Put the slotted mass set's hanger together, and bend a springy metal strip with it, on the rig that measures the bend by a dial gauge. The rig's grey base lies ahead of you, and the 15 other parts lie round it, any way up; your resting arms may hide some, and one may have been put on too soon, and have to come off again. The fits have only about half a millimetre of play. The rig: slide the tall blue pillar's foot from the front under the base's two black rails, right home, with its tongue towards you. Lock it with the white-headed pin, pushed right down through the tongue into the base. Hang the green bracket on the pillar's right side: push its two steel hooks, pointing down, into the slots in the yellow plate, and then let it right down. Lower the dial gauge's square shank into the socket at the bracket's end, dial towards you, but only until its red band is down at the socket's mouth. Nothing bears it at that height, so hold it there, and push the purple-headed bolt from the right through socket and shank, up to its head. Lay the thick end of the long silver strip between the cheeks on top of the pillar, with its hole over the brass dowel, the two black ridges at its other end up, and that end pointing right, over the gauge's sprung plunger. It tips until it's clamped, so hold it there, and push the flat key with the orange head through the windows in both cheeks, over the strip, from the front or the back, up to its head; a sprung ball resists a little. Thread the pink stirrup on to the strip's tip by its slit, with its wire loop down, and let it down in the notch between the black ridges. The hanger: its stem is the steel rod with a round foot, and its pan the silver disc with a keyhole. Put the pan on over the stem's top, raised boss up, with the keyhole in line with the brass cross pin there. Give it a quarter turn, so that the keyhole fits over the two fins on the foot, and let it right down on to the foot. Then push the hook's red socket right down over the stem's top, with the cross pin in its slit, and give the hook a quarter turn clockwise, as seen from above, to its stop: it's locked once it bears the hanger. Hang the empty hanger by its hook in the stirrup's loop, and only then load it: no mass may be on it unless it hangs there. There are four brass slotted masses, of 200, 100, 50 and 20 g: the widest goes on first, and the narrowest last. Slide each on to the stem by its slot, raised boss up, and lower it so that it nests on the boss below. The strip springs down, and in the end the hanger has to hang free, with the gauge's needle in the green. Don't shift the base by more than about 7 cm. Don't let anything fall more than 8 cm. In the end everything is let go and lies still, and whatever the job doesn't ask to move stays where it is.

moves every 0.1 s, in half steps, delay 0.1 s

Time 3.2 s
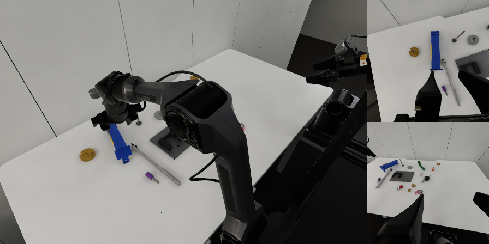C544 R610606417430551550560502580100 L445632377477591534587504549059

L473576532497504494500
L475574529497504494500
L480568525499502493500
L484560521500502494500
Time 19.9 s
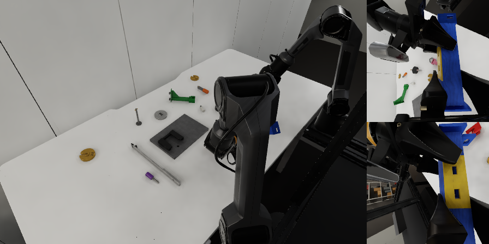C544 R564652386472565430499573568034 L549652384548554569522569431049

R503498497 L488494476
L492498483
L491496479494500500500
L488492473
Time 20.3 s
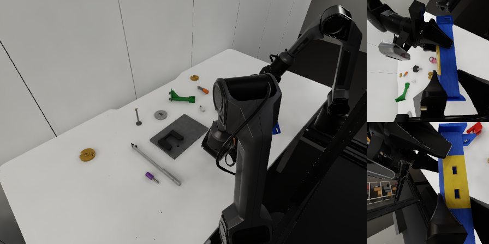C544 R564651385472565429499573568034 L548650382549554569522569431049

L489496477
L492502486
L497510489494498503500
R496498501 L499512487493498501500
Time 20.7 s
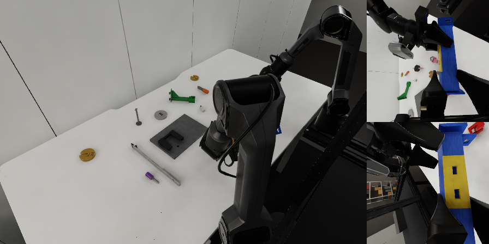C544 R565652385473565429499574568034 L546647381549553570522570432049

R496498501 L499514487493500501500
R496500501 L499514487493498501500
L499514490494500503500
L497512491
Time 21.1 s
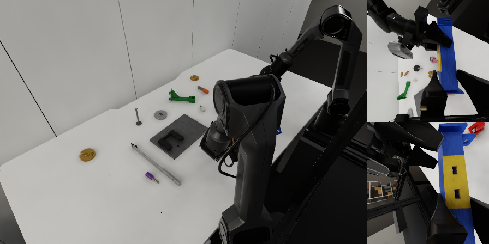C544 R565652385473565429499574568034 L546648380548554569523569431049

L497506497
L500504497
hold
hold
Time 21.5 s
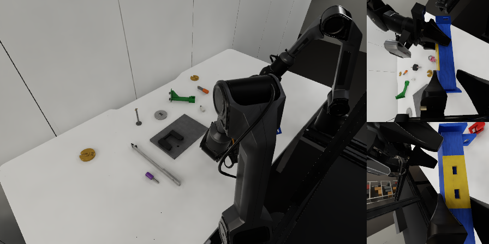C544 R565652385473565429499574568034 L546649380548555569522568430049

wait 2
L489488483
L479476467
L455466471499488501500
L435462482499478504500
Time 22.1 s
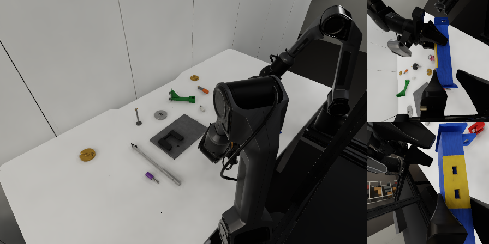C544 R565652385473565429499573568034 L543646376547555569522568430049

L445472495499478504500
L440476507499472504500
L432476516500464506500
L445480515499470504500
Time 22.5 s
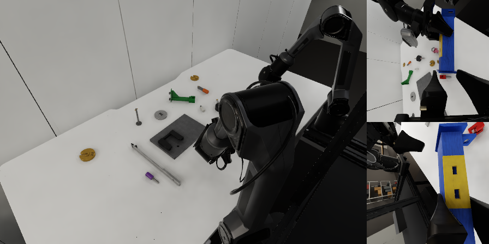C544 R565652385473565429498573568034 L533642376534558574529569433049

R500476500 L437474519500466503500
R501452501 L427468520501462501500
R500426500 L425462520503458503500
R504414496 L429462516503460500500
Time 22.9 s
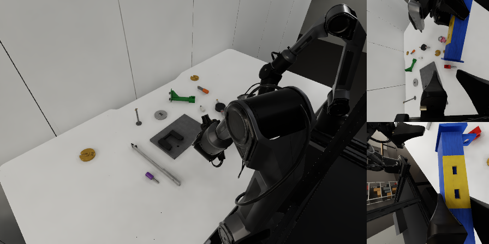C544 R564646386471565430498573569034 L523639377518559578539569439049

R507412496 L436466512503464500500
R493422496490508487490 L431462509504460499500
R479430495485516478490 L424456504506456497500
R465454495482524473490 L421452499506452494500
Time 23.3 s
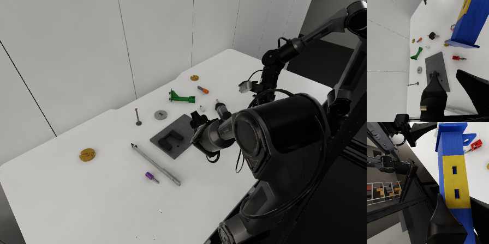C544 R562633385471564428504575566034 L513634378501559580550569448049

R458474496481528471490 L422450494504450493500
R453490498479530470490 L427450487506450492500
R448500498475532468490 L428450483506450489500
R445500498475532468490 L434452478507452487500
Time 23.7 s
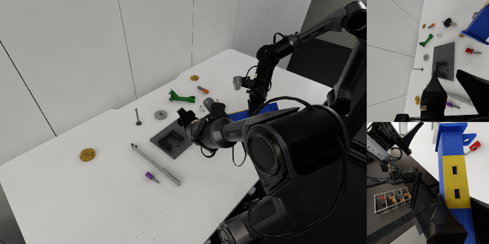C544 R554630385470561427525579556034 L502628375482559579564568464049

R445500498477532470490 L438452476509452486500
R445498498477532470490 L445452472509452486500
R445498498477532470490 L450452468509454483500
R445500498477534470490 L455454465510454482500
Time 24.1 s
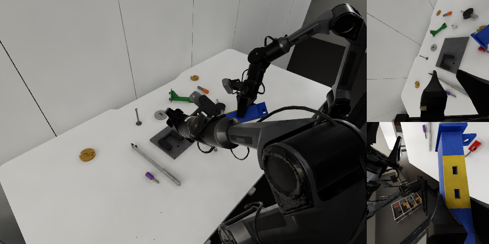C544 R545630384467557425547579540034 L493622370466559573575564483049

R445500498477534470490 L460456461510454479500
R443500499478534471490 L467458460512456478500
R441500502478534471490 L471458458512456478500
R439500503478534471490 L478460457513458476500
